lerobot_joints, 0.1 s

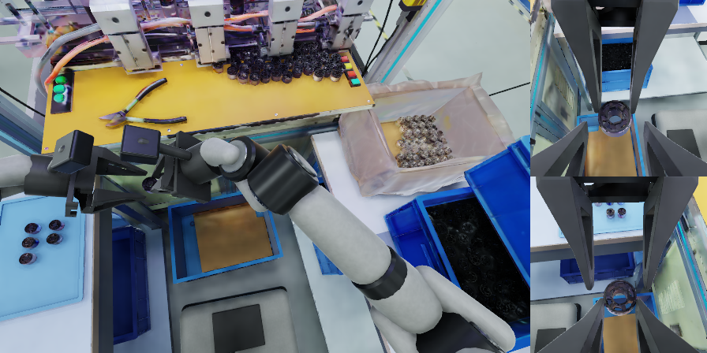R joints -13 24 -32 -120 -8 42 -63, 441 80 251, 5 78 -62, 100 -6 -1, 24. L joints -27 58 -38 -100 28 -3 -64, 441 112 250, -3 -85 -53, -100 4 0, 42. Camera 268 -40 652, 37 -14 -92, -16 -98 9
{"right_j1.pos": -12.8, "right_j2.pos": 23.8, "right_j3.pos": -31.6, "right_j4.pos": -119.6, "right_j5.pos": -8.3, "right_j6.pos": 41.8, "right_j7.pos": -62.6, "right_grip.pos": 27, "left_j1.pos": -27.2, "left_j2.pos": 57.9, "left_j3.pos": -37.5, "left_j4.pos": -100.1, "left_j5.pos": 27.7, "left_j6.pos": -3.2, "left_j7.pos": -64.4, "left_grip.pos": 47}

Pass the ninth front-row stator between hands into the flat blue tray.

{"right_j1.pos": -12.9, "right_j2.pos": 23.5, "right_j3.pos": -32.0, "right_j4.pos": -119.6, "right_j5.pos": -8.6, "right_j6.pos": 41.8, "right_j7.pos": -62.7, "right_grip.pos": 22, "left_j1.pos": -27.1, "left_j2.pos": 57.8, "left_j3.pos": -37.6, "left_j4.pos": -100.0, "left_j5.pos": 27.7, "left_j6.pos": -3.3, "left_j7.pos": -64.5, "left_grip.pos": 47}
